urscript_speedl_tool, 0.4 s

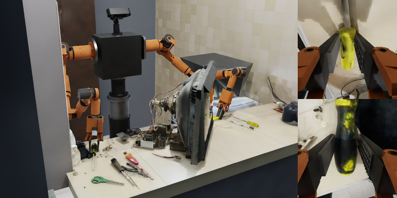R -302 842 1507, -9 100 -1, -98 -9 -15, 33. L 483 842 1955, -29 95 -15, 46 0 -89, 22. Camera 860, 0 34 94, 100 0 0

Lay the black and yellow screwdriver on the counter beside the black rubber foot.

speedl(in_tool([-0.002, -0.004, -0.061, 0.00, 0.00, -0.02]), a=5) # right
rq_move(255) # right
speedl(in_tool([0.004, -0.002, -0.003, 0.02, 0.01, 0.01]), a=5) # left
rq_move(111) # left
